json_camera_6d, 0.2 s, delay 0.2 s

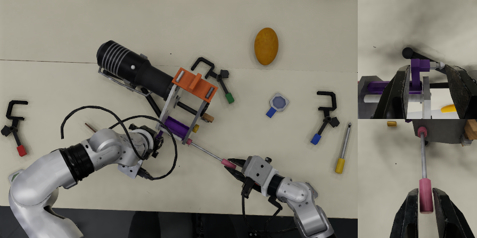R 123 110 764, -76 -30 58, 50 -84 21, 12. L -64 40 786, 21 -12 97, -86 -50 12, 36. Camera 840, 0 -25 -97
{"right": {"position": [0.123, 0.110, 0.764], "rotation": [-0.421, -0.453, -0.786, 0.502, -0.838, 0.214], "gripper": 0.012}, "left": {"position": [-0.064, 0.040, 0.786], "rotation": [-0.471, 0.858, 0.205, -0.857, -0.500, 0.123], "gripper": 0.036}}

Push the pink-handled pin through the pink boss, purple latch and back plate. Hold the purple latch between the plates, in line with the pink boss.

{"right": {"position": [0.114, 0.105, 0.765], "rotation": [-0.422, -0.453, -0.785, 0.505, -0.837, 0.211], "gripper": 0.000}, "left": {"position": [-0.064, 0.040, 0.786], "rotation": [-0.471, 0.858, 0.205, -0.857, -0.500, 0.124], "gripper": 0.033}}
